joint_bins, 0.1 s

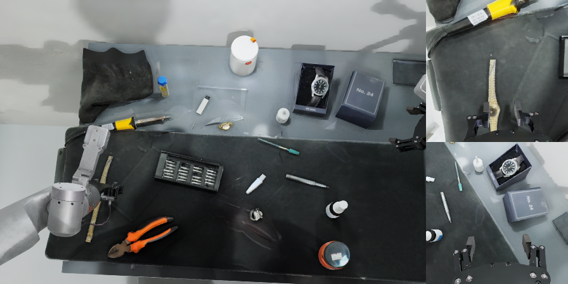R joints 52 76 -42 -79 26 29 80, 460 -391 202, 29 50 -82, 86 -50 0, 71. L joints -70 74 96 -128 -124 30 56, 341 246 44, 34 -4 -94, -13 -99 0, 37. Camera 142 -10 1208, 26 1 -97, 4 -100 0

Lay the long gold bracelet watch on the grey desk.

128 128 128 128 128 128 128 255 128 131 128 127 129 129 126 135
